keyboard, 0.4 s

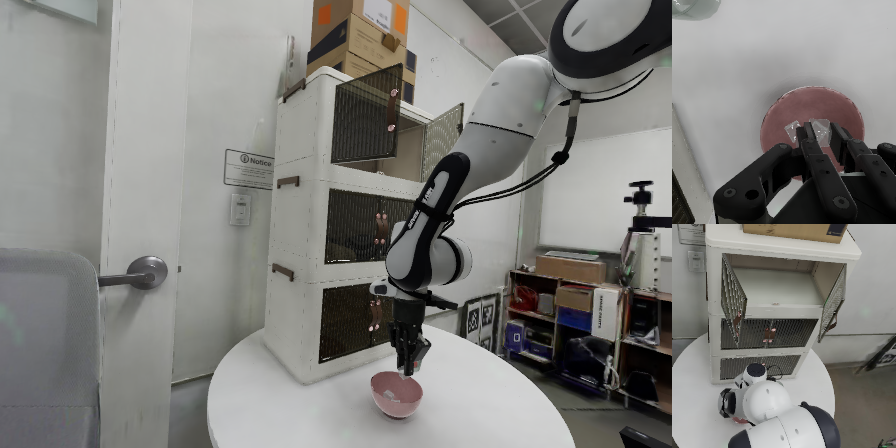R 186 340 627, 1 100 -1, 42 -1 -91, 21. Camera 442, 0 2 100, 100 -7 0

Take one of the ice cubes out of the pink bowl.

> d53 f2 s3 q4 x21
